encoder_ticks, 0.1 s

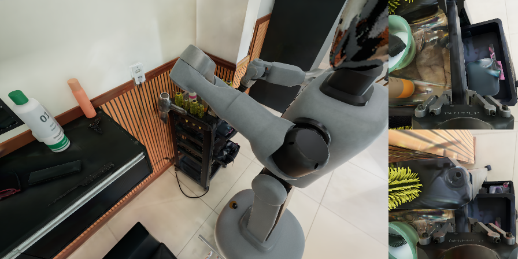R joints -40 33 -4 109 154 29 78, 462 -293 17, 27 10 -96, -96 -2 -28, 22. L joints 142 85 -77 -99 -92 29 -11, 446 -129 19, 31 -34 -89, -95 -1 -32, 25. Camera 7 566 785, 46 -50 -74, -73 -68 1
1596,2422,2002,3284,3795,2380,2936,22,3659,3014,1173,919,998,2377,1927,25

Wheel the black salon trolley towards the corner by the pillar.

1594,2421,1999,3280,3795,2380,2939,22,3658,3013,1175,924,1000,2376,1921,21
